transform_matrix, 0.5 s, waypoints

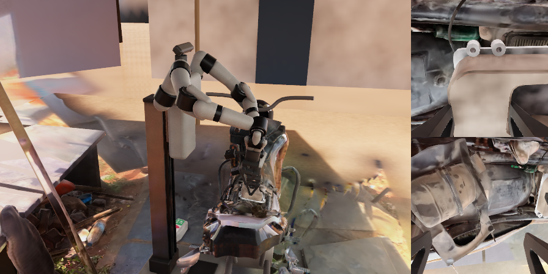R 423 -288 1002, -16 11 -98, -10 99 13, 86. L 404 -73 824, -12 -2 -99, -16 99 0, 48. Base. Camera 661 -1639 1674, -28 90 -34, 95 30 0
right matrix: -0.982 -0.102 -0.161 0.423 -0.121 0.987 0.108 -0.288 0.147 0.126 -0.981 1.002; gripper: 0.086
left matrix: -0.981 -0.155 -0.116 0.404 -0.154 0.988 -0.016 -0.073 0.117 0.002 -0.993 0.824; gripper: 0.048
base: 0.000 0.000 0.000

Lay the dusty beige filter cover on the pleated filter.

right matrix: -0.982 -0.102 -0.157 0.427 -0.118 0.989 0.095 -0.289 0.145 0.111 -0.983 1.004; gripper: 0.088
left matrix: -0.980 -0.146 -0.132 0.386 -0.151 0.988 0.026 -0.032 0.127 0.045 -0.991 0.784; gripper: 0.034
base: 0.000 0.000 -0.001
